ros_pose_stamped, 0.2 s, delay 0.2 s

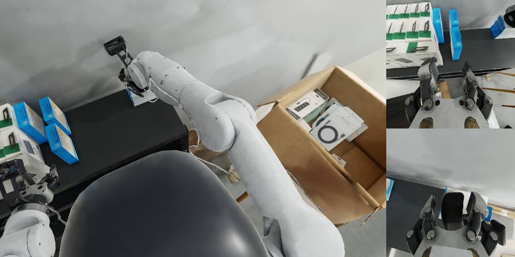R 751 -118 351, 73 15 -67, 20 -98 0, 79. L 469 239 410, 88 -9 -47, -11 -99 0, 55. Camera 77 -36 1081, 41 -22 -88, -48 -88 0
right_pose: {position: {x: 0.7512, y: -0.1180, z: 0.3513}, orientation: {x: -0.908, y: -0.091, z: -0.406, w: 0.041}}
right_gripper: {position: 0.0793}
left_pose: {position: {x: 0.4687, y: 0.2391, z: 0.4101}, orientation: {x: 0.857, y: -0.046, z: 0.513, w: 0.027}}
left_gripper: {position: 0.0552}

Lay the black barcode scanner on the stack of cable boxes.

right_pose: {position: {x: 0.7492, y: -0.1185, z: 0.3550}, orientation: {x: -0.908, y: -0.092, z: -0.406, w: 0.042}}
right_gripper: {position: 0.0799}
left_pose: {position: {x: 0.4688, y: 0.2390, z: 0.4100}, orientation: {x: 0.857, y: -0.046, z: 0.512, w: 0.027}}
left_gripper: {position: 0.0562}
